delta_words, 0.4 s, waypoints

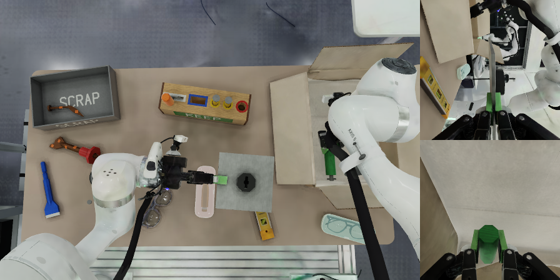R 363 858 69, -7 90 -43, 99 10 3, 29. L 25 743 -24, 100 -1 -10, -1 -100 1, 5. Camera 904, -1 99 11, 100 1 0

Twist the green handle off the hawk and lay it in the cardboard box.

R right 1 down 11 tipaway 0 close 28 L right 0 tipaway 0 close 5
